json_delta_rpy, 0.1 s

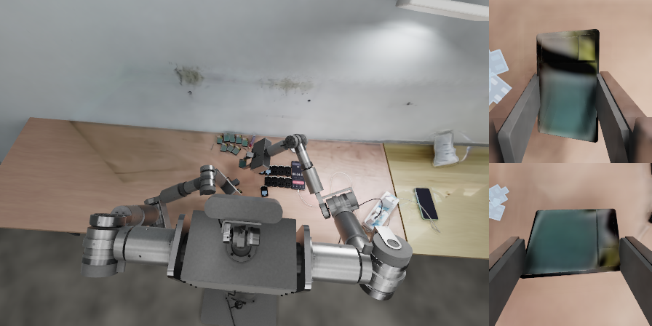R 502 26 91, 2 64 -77, 100 -4 0, 48. L 345 60 69, 10 -33 -94, -73 -67 16, 27. Camera -125 -10 1236, 48 3 -88, 9 -100 1

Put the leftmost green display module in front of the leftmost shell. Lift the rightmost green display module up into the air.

{"right": {"grip": 0.47}, "left": {"position": {"x": -2.0, "y": -25.5, "z": -0.9}, "rotation": {"roll": -1.6, "pitch": -3.4, "yaw": -8.2}, "grip": 0.26}}
